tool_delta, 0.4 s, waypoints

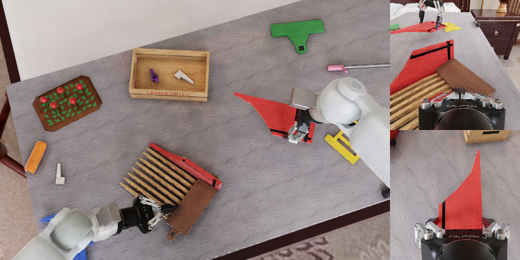R 245 1314 479, -25 95 19, 23 -13 96, 89. L -46 1340 251, 81 53 27, 31 1 -95, 0. Camera 1458, 0 95 33, 100 0 0

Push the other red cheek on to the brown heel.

R499501500500500500459 L510504479499499499500
